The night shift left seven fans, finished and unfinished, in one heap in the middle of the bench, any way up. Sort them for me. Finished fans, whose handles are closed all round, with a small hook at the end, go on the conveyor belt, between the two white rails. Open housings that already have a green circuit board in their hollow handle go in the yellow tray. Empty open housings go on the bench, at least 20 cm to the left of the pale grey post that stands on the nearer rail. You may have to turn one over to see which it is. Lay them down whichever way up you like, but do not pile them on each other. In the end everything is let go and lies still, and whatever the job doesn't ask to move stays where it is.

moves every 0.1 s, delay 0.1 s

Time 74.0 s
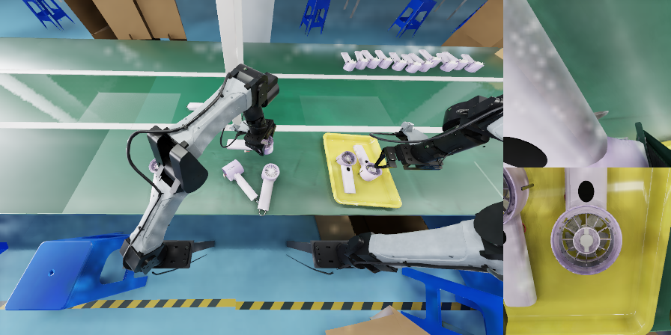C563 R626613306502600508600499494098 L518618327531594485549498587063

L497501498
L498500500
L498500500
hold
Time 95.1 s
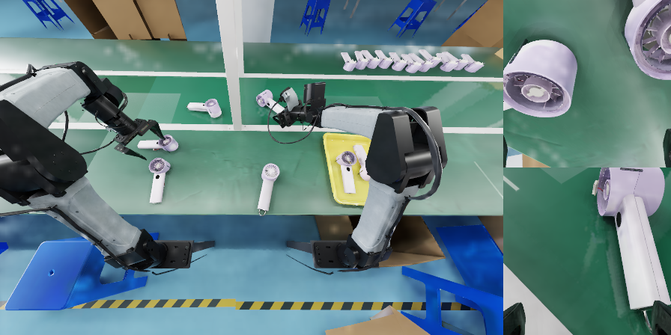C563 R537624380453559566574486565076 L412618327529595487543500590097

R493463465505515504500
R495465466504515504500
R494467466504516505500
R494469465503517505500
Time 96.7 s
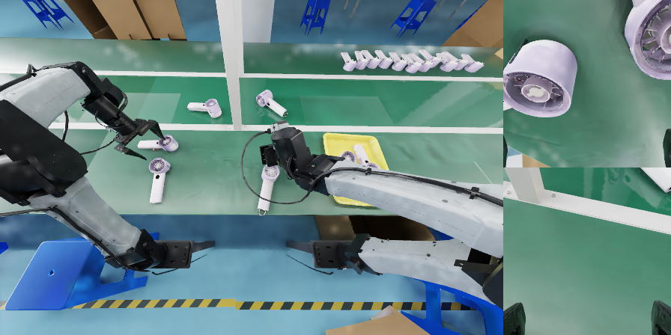C563 R523614328482559578597496525076 L412618327529595487543500590097

R508494458498520502500
R507495457499520502500
R506495458499521501500
R505493461500520502500
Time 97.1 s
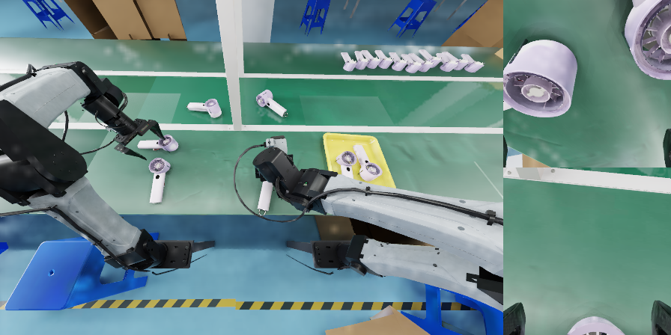C563 R520616313491563577599498513076 L412618327529595487543500590097

R504491463501521502500
R506497462500521500500
R507501462500520499500
R508501460500518498500
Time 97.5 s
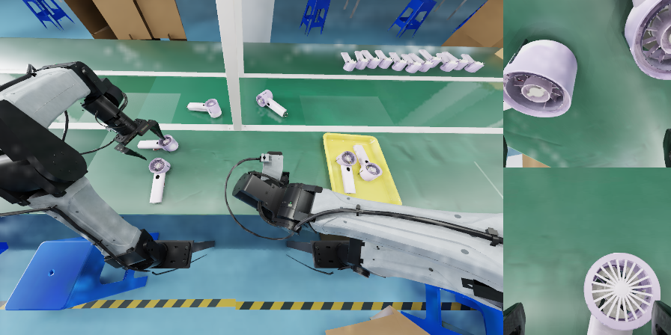C563 R516617300500565576600502499076 L412618327529595487543500590097

R509499460501518499500
R509497462502516498500
R510498466503514498500
R512499471504511497500
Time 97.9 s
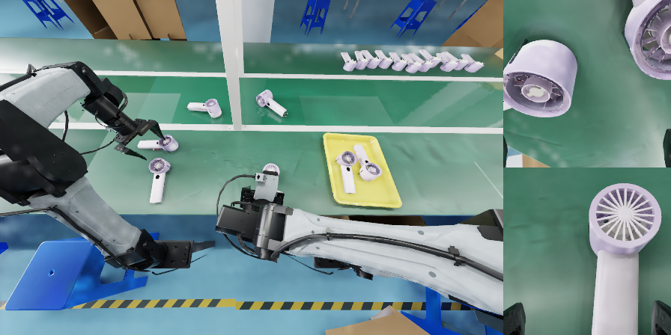C563 R513620288506568573599503488076 L412618327529595487543500590097

R512498477505509497500
R510495482505507497500
R508493487505506497500
R508494492505504497500
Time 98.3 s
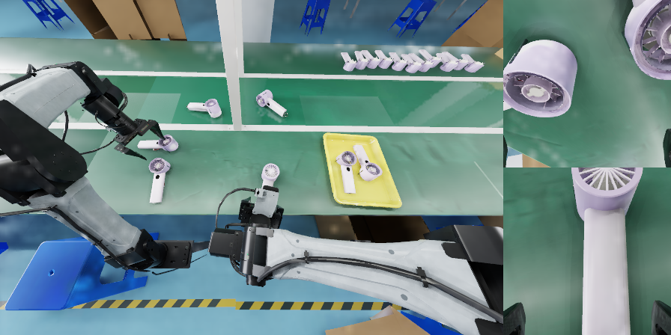C563 R513623278512569572598504480076 L412618327529595487543500590097

R508496496504503496500
R509497498504502495500
R509498499504501495500
R508498498504500495500
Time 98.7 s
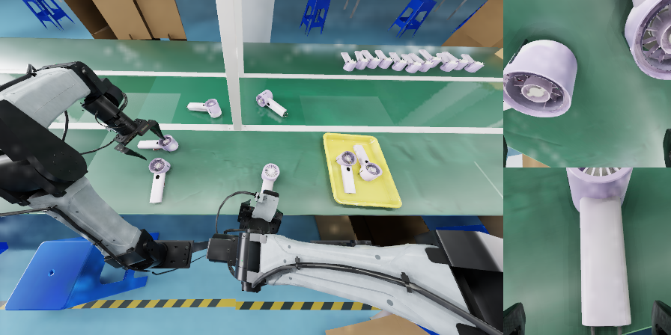C563 R513625276514569572597505476076 L412618327529595487543500590097

R510497499504500494500
R512498500503499493500
R513497501503499493500
R512496501503499493500
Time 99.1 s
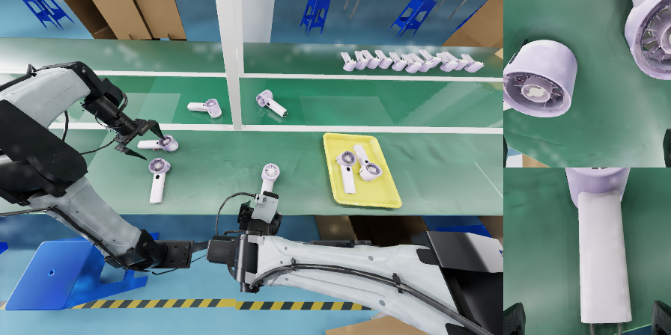C563 R513626276514568572597505476076 L412618327529595487543500590097

R511494501503499494500
R510493501503499494500
R510494501503499494500
R510494501503499494500
R510493501503499494500
R510493501503499494500
R511493501503499494500
R511494501503499494500
R511494501503499494500
R510493501503499494500
R510493501503499494500
R510493501503499494500
R512498506504499494500
R513504510504499495500
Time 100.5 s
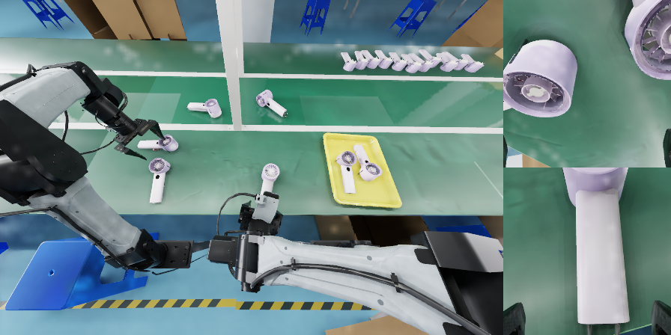C563 R513627276514568572597505476076 L412618327529595487543500590097

R514510517504498495500
R513512523505498497500
R510511526505497497500
R507509525506497498500
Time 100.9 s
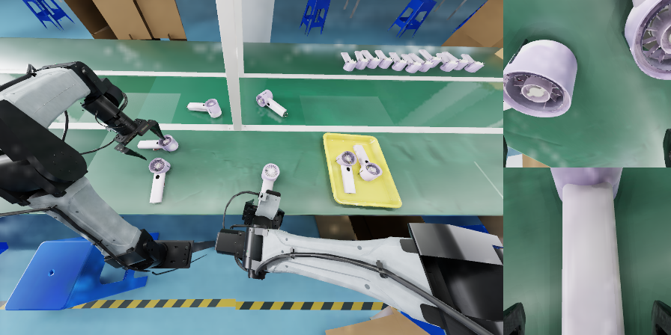C563 R516633279515569571597504476076 L412618327529595487543500590097

R504505523506497498500
R504503522506497497500
R505502519505497496500
R506502517505498495500
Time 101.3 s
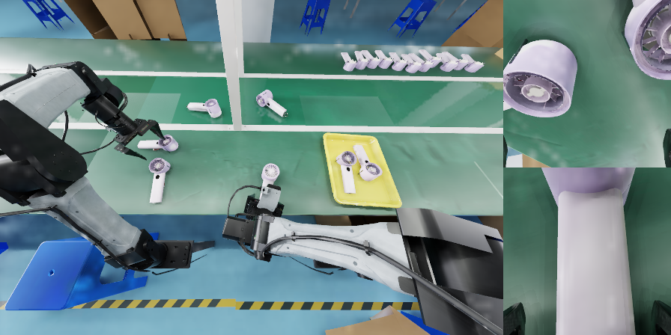C563 R517637285512569572597507477076 L412618327529595487543500590097

R507501513505498494500
R508500510505499494500
R509498507504499494500
R509496506504499494500
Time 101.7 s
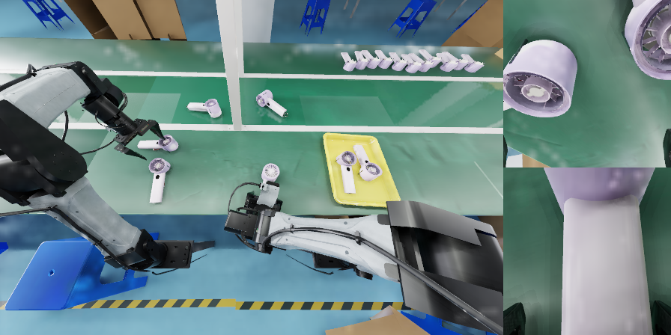C563 R516640289511568572597508478076 L412618327529595487543500590097

R510496504504500494460
R511496503504500494460
R511496503503500494460
R510496503503500494460
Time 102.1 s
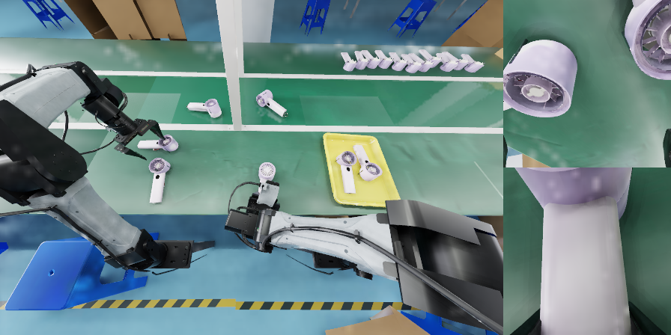C563 R516640289510567573597508479042 L412618327529595487543500590097

R510495502503500494460
R510496502503500494460
R509489503503500495490
R507482503503500496490
R506469505504500497490
R504457507504500499490
